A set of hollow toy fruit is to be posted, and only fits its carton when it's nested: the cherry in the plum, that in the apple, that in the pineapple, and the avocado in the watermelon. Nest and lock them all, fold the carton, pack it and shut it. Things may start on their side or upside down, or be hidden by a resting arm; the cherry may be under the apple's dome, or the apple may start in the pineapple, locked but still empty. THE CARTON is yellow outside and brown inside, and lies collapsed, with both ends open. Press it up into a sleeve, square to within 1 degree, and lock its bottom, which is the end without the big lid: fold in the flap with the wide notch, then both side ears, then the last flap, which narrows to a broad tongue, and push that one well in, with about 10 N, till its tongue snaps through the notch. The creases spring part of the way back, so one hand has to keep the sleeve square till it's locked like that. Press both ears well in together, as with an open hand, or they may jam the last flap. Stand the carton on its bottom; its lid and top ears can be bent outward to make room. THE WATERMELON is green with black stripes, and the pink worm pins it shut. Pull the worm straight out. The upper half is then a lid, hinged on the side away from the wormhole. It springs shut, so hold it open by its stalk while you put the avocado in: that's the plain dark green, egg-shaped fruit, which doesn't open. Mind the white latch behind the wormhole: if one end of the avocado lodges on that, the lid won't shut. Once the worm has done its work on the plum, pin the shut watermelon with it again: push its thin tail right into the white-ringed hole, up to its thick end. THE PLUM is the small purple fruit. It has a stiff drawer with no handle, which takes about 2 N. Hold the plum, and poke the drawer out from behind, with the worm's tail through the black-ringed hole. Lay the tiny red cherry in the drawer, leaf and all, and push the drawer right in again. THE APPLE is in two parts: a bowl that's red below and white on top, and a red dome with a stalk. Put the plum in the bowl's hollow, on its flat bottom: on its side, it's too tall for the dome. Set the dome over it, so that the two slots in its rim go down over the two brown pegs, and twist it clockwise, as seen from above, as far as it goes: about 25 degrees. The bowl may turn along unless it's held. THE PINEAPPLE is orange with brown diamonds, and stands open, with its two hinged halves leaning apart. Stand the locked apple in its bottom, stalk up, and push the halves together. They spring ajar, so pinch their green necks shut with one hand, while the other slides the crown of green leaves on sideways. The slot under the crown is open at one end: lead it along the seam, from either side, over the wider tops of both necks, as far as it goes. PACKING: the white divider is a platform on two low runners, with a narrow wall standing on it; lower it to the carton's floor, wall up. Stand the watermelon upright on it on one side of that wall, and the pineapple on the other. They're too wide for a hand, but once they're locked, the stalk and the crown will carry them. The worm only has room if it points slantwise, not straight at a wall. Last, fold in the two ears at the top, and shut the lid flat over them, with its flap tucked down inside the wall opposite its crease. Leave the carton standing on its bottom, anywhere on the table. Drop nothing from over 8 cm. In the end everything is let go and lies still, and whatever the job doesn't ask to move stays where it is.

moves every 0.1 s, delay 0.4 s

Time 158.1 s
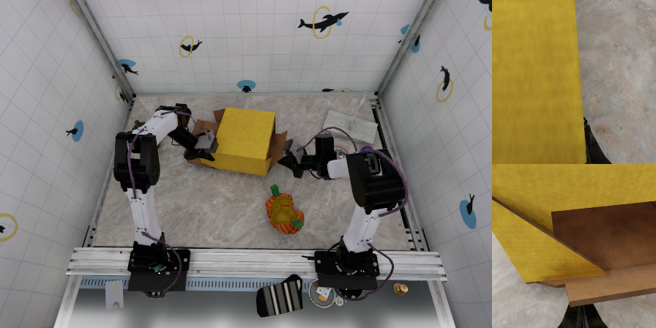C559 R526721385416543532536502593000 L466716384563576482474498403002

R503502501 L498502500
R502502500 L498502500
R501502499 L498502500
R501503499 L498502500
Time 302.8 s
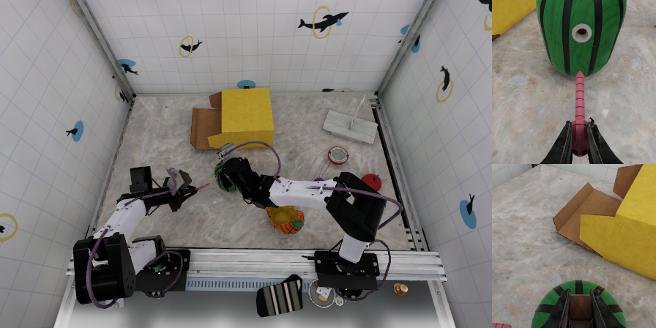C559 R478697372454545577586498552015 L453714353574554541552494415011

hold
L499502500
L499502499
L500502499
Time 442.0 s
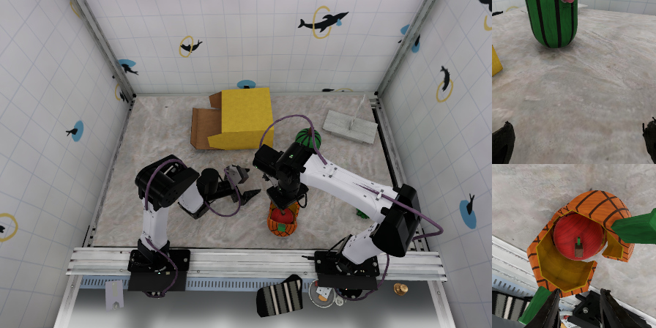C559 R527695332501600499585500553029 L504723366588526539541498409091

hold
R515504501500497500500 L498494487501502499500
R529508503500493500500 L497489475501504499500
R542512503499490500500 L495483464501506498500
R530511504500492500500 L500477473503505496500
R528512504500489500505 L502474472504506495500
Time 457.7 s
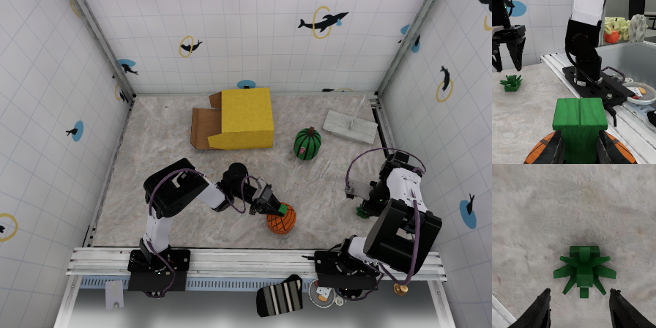C559 R600722337499600499544502590043 L528705328587507452452499412018

R502510503501499500500 L502502510500496501490
R502510503 L502502509500496501490
R502507504 L502502508500496501490
R503505505 L502502507500496501490
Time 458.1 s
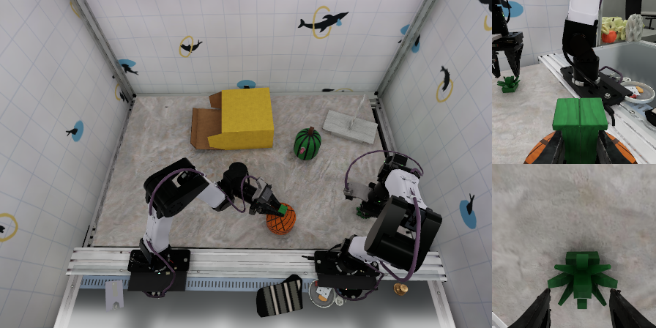C559 R600725337499600499544501590043 L527705328587507450450500413018

R503503506 L502502507500496500490
R503503506 L502502507500496500490
R503503506 L502502507500496500490
R503503505 L502502506500496501490
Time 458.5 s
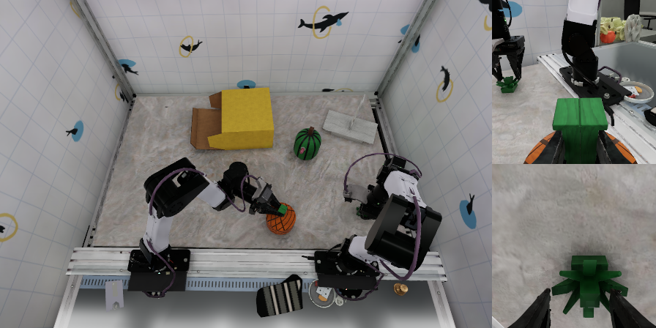C559 R600727336499600498544502590043 L527705328586507450450500414018

R502502505 L502502506500496501490
R502501503 L502502506500496500490
R501501502 L502502506500496500490
L502502506500496500490
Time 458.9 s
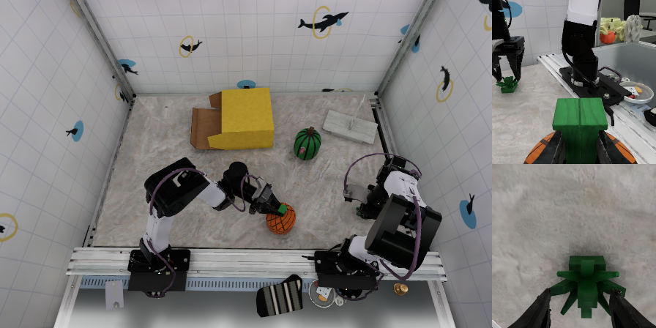C559 R600728336499600499544501590043 L527705328586507450450499414018

L502502506501496501490
L502502506501497501490
L502502505501497501490
L502502505501497500490
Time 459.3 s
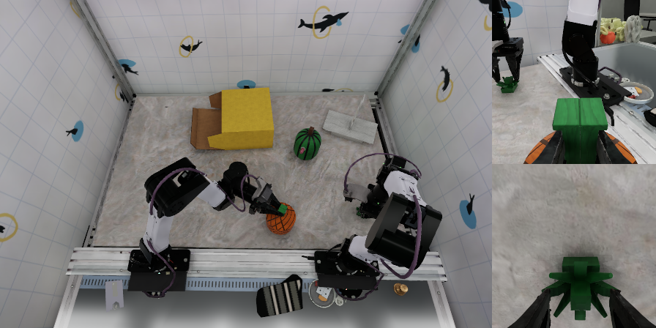C559 R600728337500600500543500590043 L527705328586506450450499414018

L502503505501496500490
L502502505501496500490
L502502505501496500490
L502503505501496500490
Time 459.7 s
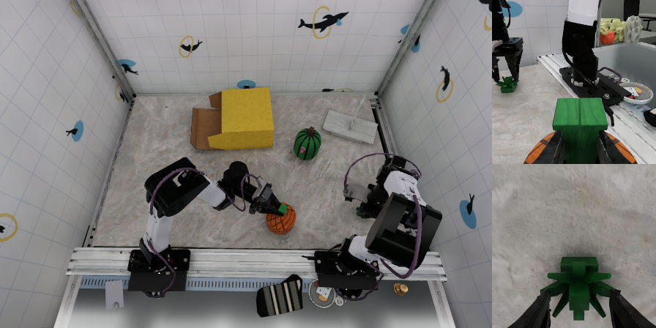C559 R601728337500600500543500590043 L527705328586506450450498414018

L502503505501496500490
L502502505501496500490
R499500499499501500479 L502502505501496500490
R500500499499501500479 L502502505501496500490
R500500500499501500489 L502502505501496500490
R499499500 L502502505501496500490
L502502505501496500490
L502502505501496500490
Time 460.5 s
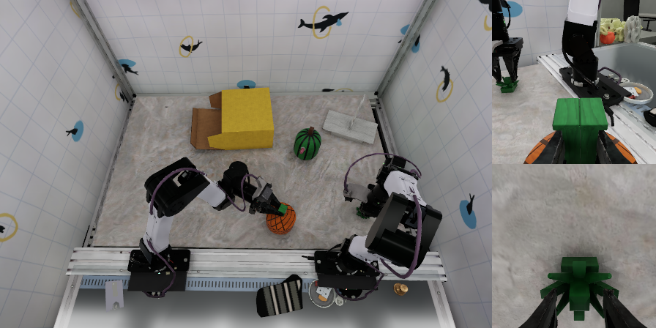C559 R601728337500600500543500590028 L527705328586506450450498414018

R496498493497501502477 L502502505501496500490
R493498486494501504477 L502502505501496500490
R494487491496500503488 L502502505501496500490
R495475495498498501488 L502502505501496500490
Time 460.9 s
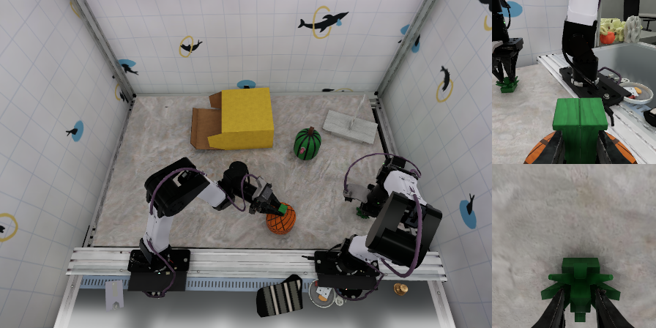C559 R600729337500600499543501590023 L527705328586506450450498414018

R490468499500492500487 L502502505501496500490
R486464504504487498490 L502502505501496500490
R474469498503480499490 L502503505501496500490
R467473492500476500490 L502502505501496500490
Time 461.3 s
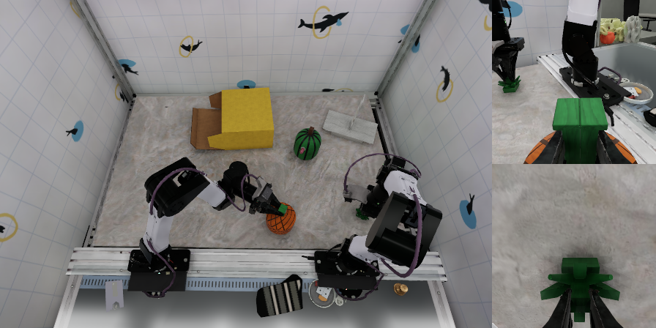C559 R600728336498600497544504590013 L527705328586506450450498414018

R464475489499473500490 L502502505501496500490
R464475489499473500490 L502502505501496500490
R464475489500473500490 L502502505501496500490
R465475489500473500490 L502502505501496500490
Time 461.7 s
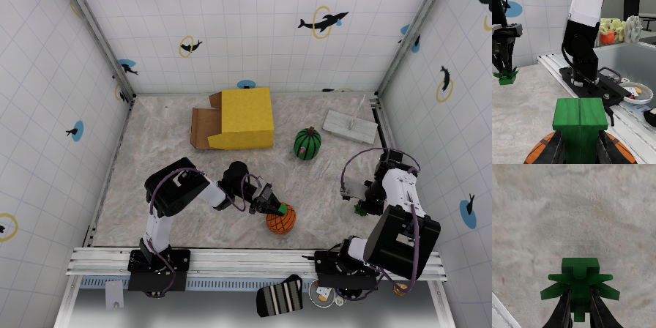C559 R596721337500600499536501593013 L527705328586506450450498414018

R465475488500474501490 L502502505501497500490
R465475488500474501490 L502502505501496500490
R465475488500474501490 L502503505501496500490
R465475488500474501490 L502503505501496500490
